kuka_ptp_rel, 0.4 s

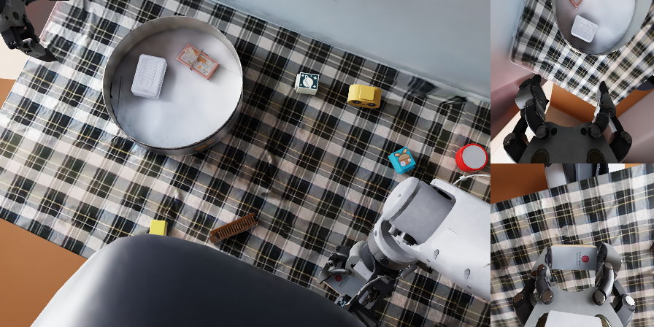R joints 18 -62 -57 -97 -104 -38 -44, 223 -174 52, -56 12 -82, 21 98 0, 87. L joints -12 -6 18 -89 17 -49 -43, 400 447 193, 22 -30 -93, -82 -57 -1, 94. Camera 193 -1 999, 17 8 -98, 42 -91 0

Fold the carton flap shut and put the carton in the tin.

R: PTP_REL {A1 -0.46, A2 0.94, A3 6.56, A4 0.70, A5 15.34, A6 -7.43, A7 8.64}
R: GRIP(79.5)
L: GRIP(93.5)
